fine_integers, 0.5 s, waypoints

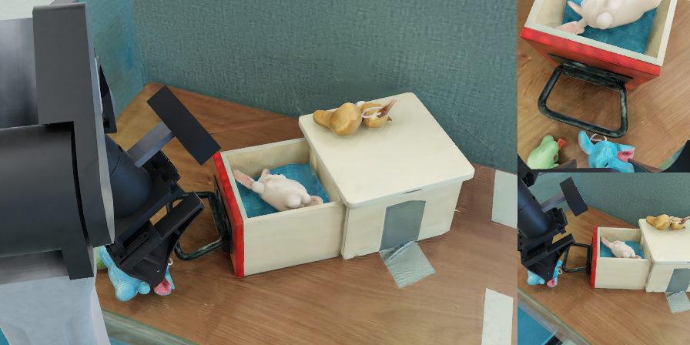R 241 107 40, 35 -30 -89, -59 -80 3, 56. Camera -181 -201 652, 67 27 -69, 38 -93 0
24103,10679,4007,27471,-8912,6535,5596

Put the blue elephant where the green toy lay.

23861,9304,2530,27368,-8769,6312,7400
